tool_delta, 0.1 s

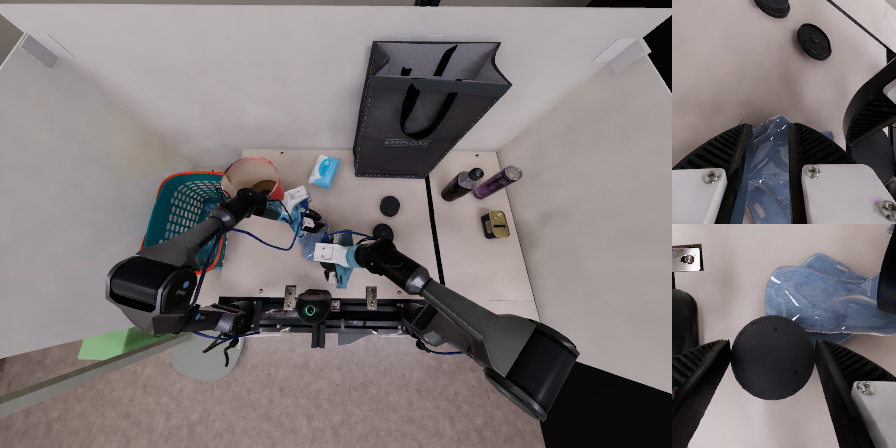R -19 618 64, -46 89 5, 12 1 99, 73. L -59 621 189, 75 66 -3, 31 -40 -86, 29. Camera 690, 0 96 28, 100 0 0

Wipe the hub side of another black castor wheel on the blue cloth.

R495499511501500501482 L496496507500501498499
